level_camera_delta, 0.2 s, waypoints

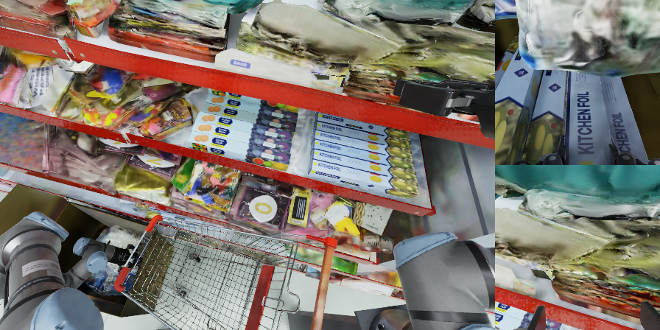R 272 225 275, -11 53 84, 99 3 11, 87. L -511 1381 194, 56 82 -9, 16 0 99, 37. Camera 1675, 5 86 51, 100 -5 0

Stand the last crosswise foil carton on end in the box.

L502500500500500500464
